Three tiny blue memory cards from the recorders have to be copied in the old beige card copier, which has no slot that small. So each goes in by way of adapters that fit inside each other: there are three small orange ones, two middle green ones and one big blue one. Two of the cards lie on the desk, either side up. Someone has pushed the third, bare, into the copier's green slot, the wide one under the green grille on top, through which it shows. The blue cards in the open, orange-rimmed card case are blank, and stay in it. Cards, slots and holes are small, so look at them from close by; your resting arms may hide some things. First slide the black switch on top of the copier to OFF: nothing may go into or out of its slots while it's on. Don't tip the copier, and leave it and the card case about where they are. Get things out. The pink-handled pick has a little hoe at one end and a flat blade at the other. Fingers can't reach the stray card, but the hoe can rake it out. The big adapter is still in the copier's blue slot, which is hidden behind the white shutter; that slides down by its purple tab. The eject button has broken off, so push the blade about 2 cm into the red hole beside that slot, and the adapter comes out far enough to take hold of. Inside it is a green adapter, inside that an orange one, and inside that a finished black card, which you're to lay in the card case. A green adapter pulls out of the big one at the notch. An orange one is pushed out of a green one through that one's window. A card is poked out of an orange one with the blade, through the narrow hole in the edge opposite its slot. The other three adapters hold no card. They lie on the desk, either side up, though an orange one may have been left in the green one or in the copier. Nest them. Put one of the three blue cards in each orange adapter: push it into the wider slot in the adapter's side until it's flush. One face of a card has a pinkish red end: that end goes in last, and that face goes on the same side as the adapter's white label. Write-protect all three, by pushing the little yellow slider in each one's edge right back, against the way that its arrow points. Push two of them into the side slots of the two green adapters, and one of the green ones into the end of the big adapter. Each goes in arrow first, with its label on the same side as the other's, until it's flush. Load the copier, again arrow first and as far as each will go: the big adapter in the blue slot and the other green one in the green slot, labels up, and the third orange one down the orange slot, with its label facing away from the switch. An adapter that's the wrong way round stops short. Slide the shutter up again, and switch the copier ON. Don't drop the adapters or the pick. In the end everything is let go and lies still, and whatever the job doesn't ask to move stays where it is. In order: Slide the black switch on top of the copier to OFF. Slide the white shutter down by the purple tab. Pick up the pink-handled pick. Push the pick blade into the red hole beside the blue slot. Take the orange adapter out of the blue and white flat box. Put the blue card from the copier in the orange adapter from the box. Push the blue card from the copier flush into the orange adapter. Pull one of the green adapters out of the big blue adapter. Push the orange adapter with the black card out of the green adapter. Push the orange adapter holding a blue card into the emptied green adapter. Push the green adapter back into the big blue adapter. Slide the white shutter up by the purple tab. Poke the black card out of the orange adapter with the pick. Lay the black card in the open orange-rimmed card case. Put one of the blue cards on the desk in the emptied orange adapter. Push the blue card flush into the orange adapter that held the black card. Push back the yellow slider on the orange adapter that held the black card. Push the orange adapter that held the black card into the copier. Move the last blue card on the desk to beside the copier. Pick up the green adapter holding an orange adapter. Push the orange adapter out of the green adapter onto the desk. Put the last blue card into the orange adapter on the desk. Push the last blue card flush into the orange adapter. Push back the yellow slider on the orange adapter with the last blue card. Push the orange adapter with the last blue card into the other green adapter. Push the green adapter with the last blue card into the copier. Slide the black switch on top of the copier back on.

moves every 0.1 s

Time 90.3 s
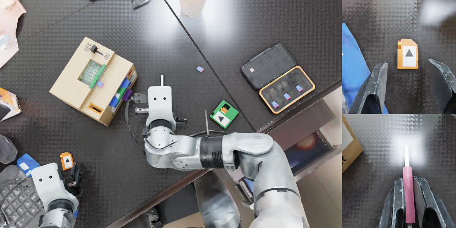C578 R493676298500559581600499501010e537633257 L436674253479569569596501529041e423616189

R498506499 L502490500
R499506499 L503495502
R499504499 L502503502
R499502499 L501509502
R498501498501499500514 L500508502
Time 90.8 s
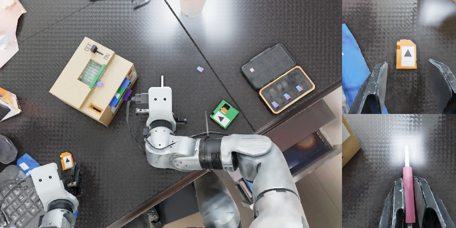C578 R493677298500559581600499501011e536634257 L436674254479569569596500529041e423616189

R498501498501499500510 L500504501
R499501498501500500508
R499501498
R499501498
hold
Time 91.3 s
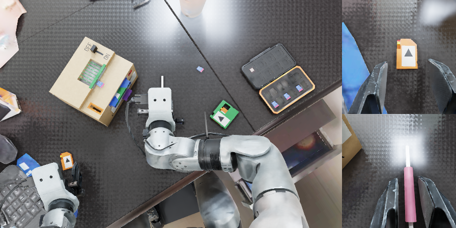C578 R492678298500558581600500501020e536634257 L436674254479569569596500529041e423616190

R499493499
R499485499
R498468498
R497456497
R487446496499491501500
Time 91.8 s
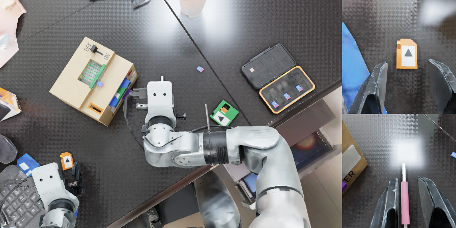C578 R493666299499557582600499501020e538629261 L436674254479569569596500529041e423616190

R477441495499483501500
R461456495499469501500
R450473494499459501500
R444488495500454500500
R443491495501454500500
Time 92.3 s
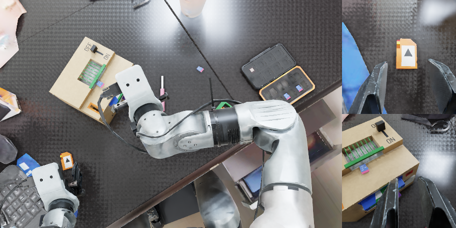C578 R474649299457554572586500551020e539617269 L436674254479569569596500529041e423617190

R451496496501459500500
R459498498500464500500
R475506501501477500500
R487512502501488499500
R495510501501496500500
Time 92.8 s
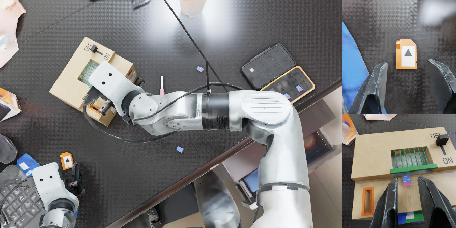C578 R460651297432554550560500580020e536612271 L436674254479569569596500529041e423617190

R498503503
R499498503
R499497502
R499497502
R499497502
R499497502
R499497502
R499497502
R499498502
R499498502
R499498501
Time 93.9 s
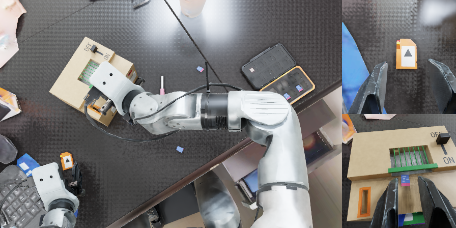C578 R460652298432554550559500581020e536613270 L436674254479569569596500529041e423617190

R499498500
R499498500
R499498500
R499498500
R499498500
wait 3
L500504500
L500508500
L499510500
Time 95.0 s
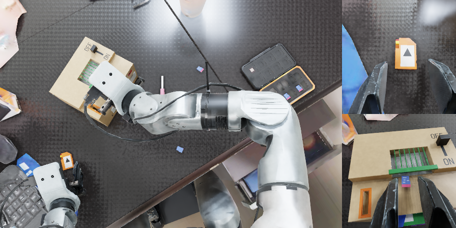C578 R460651298432554550559500581020e536613270 L437676254479569569596500529041e424618190

L499509499
L499506499
L500504499
L500502498
hold
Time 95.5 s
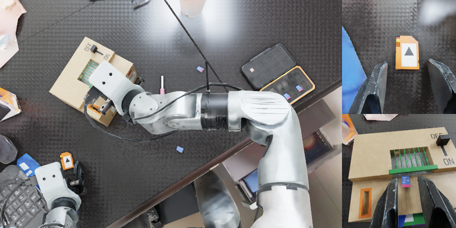C578 R460651298432554550559500581020e536613270 L436678254479569569596500529041e424619190

L500501498500501500460
L500501499500501500460
L499501498500500500472
L499501498499500500476
L499501498499500500476
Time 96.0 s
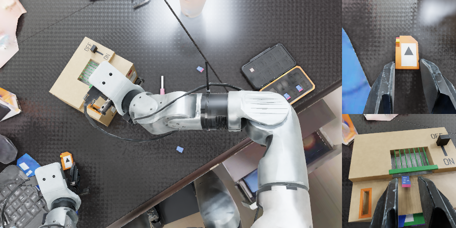C578 R460651297432554550559500581020e536613270 L436678254480569570596500528025e424619190

L500501498499500500476
L500498498
L500495499
L501495499
L501497500
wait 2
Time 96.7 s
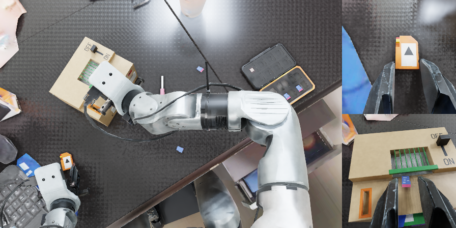C578 R460651297432554550559500581020e536613270 L437677254480569569596500528025e424618190

hold
hold
hold
hold
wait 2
R500505500
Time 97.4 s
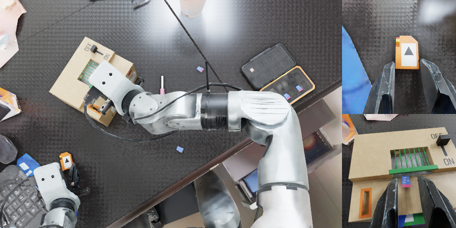C578 R460651297432554550559500581020e536613270 L436676254480569569596500528025e424618190

R500509499
R501512500
R502513501
R502508501
R502505501
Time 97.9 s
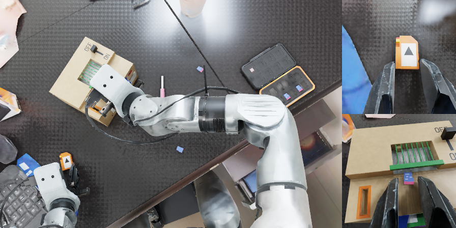C578 R460654297431553550559501581020e535615270 L436676254480569569596500528025e424618190

R502503501
R502503501
R502503501
R502503501
R502503501
R502503500
R502502500
R502502500
R501502500
R501502500
R501502500
R501502500
R501502500
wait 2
R501502500
R501503499
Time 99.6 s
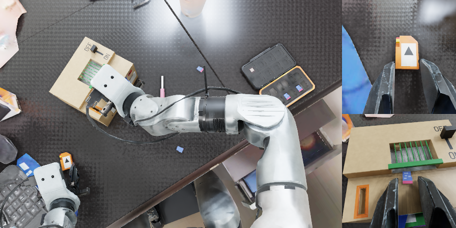C578 R460655297432553550559500581020e535615270 L436676254480569569596500528025e424618190

R501503499
R501503499
R501502499
R501503499
R502503499
R501502499
R501502499
R502502499
R502503499
R501503499
R501502499
R501503499
R502503499
R502502499
R501502499
R501503499
R502503499
R502502499
R502502499
R501502499
R502503499
R502503499
R502502499
R502502499
R502503499
R502503499
R502502499
R501502499499501499480
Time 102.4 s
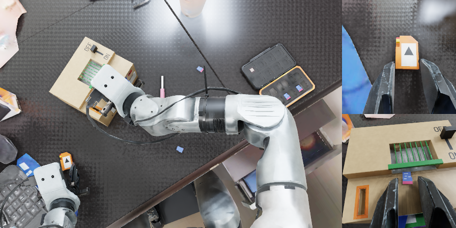C578 R460655298431552550559500580015e535615270 L436676254480569569596500528025e424618190

R502503499499501499480
R501503498499500499491
R501502498499500499491
R501502498499500499491
R501499498
R500495497
R500495498
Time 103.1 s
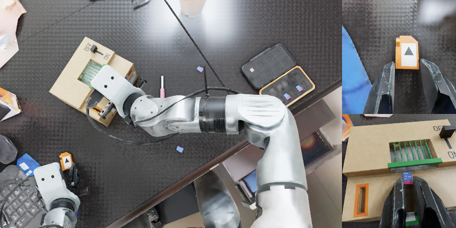C578 R460655297432554550559499581009e535615270 L436676254480569569596500528025e424618190

R500496499
R499496500
R499496500
R499496500
R499496500
R499496500
R499496501
R499496501
R499497500
R499497500
R499497500
R499497500
R499497501
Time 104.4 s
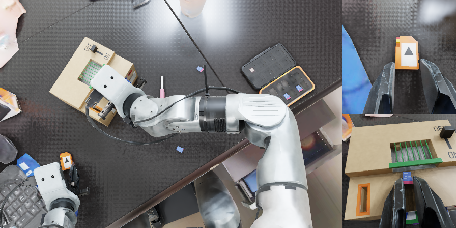C578 R460654297432554550559500581009e535614270 L436676254480569569596500528025e424618190

R499498501
hold
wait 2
R501492500 L502493499
R501485500500499499491 L503487499500502500490
R506485492498490493491 L522488495500512500490
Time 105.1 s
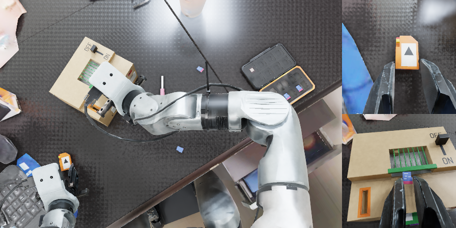C578 R460652298432554550559499580009e536613270 L436674254480569569596500528025e423616190

R510491484496481486491 L539493492500522499490
R516501477494471479491 L560498497501534499490
R520509470492466474491 L569502501500540500490
R529518465491465472491 L570503518499540500490
R536523464493467473491 L564505529498537501490
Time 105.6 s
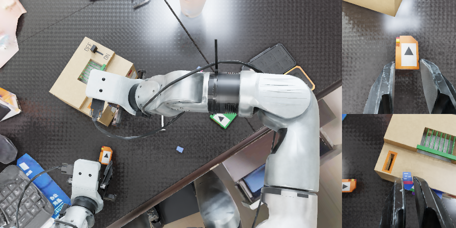C578 R467649287438577514516494599009e539599272 L463671259518566573597498477025e424619195

R540534463497485488491 L551508532497531502490
R540541461500502503491 L538512527496524503490
R532541464503519519491 L522515516496515502490
R519532468507526527491 L512517509497508501490
R511523476508526528491 L502513503498503501490
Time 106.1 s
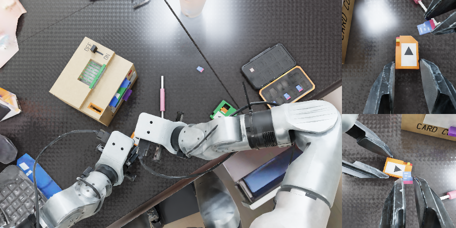C578 R484669271433570524531498595009e554612265 L476675268536569562587498451025e427626210

R508516483508523526491 L502505503
R504512490506514518491 L500500502
R503514495504508510491 L501499502
R502509497503502504491 L501499502
R502507494 L501499502
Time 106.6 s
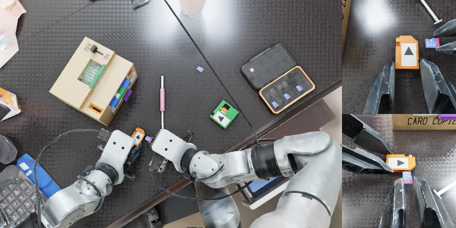C578 R485673270426553542549500587009e558624256 L476676268537570562587498451025e428627211

R502504493 L501499502
R502504492 L501499502
R502504492 L501499502
R502504491 L501499502
R502504491 L501499501
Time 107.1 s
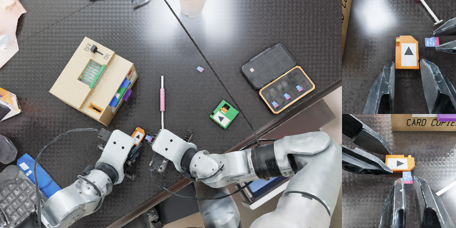C578 R485673270426552542549499587009e558624256 L476676269537570562587498450025e428627211

R502504491
R502504491
R502504491
R501502493
R500501496
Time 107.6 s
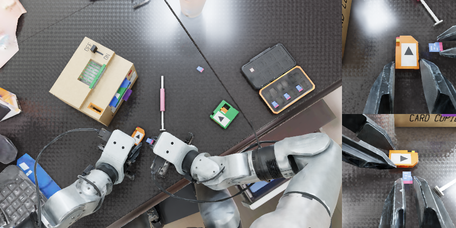C578 R486674268426553541548500588009e558624256 L476676269537569562587499450025e428627211

R500500498
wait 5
R498502499499501500491
R495503500
R494504502
R496505504500502499491
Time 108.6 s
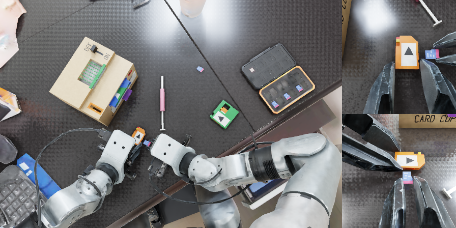C578 R484675267425553540548501588010e557625256 L476676269537569562587499450025e428627211

R498503505
R499502504
R500502504
R500501503
R500501503
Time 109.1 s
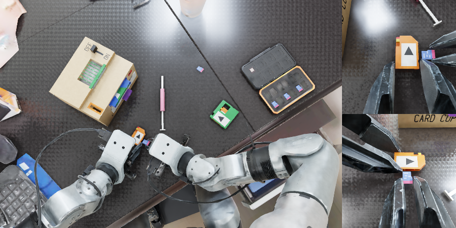C578 R483675268426553541549501587010e557626256 L476676269537569562587499450025e428627211

R500501503
R500500503
R500500503
R500501503
R500501503
R500501503
R500500502
R500500502
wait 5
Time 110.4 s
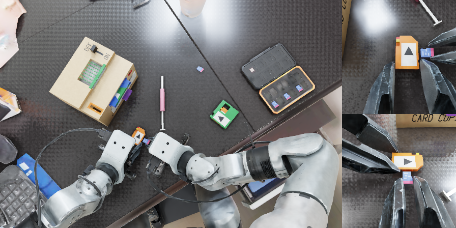C578 R484675269426553542550500587010e556626256 L476676269537569562587499450025e428627211

R500500501
R501500501
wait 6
R498500501
R497500502
R496501503
R496501502
R495502502
